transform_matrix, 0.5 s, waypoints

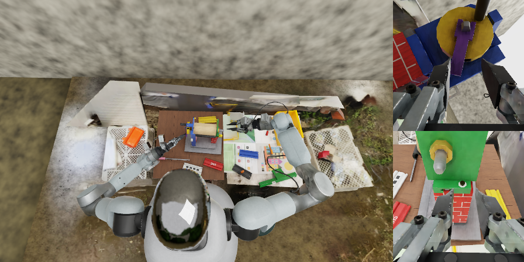R 475 -205 236, 7 86 -50, 100 -7 2, 23. L 422 52 222, 48 -82 29, -48 3 88, 32. Camera 63 -34 1337, 33 1 -94, 3 -100 0
right matrix: 0.023 0.997 0.072 0.475 0.496 -0.074 0.865 -0.205 0.868 0.016 -0.497 0.236; gripper: 0.023
left matrix: 0.732 -0.480 0.484 0.422 0.566 0.032 -0.824 0.052 0.380 0.877 0.295 0.222; gripper: 0.032

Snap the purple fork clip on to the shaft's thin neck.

right matrix: 0.024 0.997 0.072 0.475 0.497 -0.074 0.864 -0.205 0.867 0.015 -0.498 0.235; gripper: 0.024
left matrix: 0.736 -0.477 0.480 0.409 0.560 0.031 -0.828 0.069 0.380 0.878 0.290 0.213; gripper: 0.034
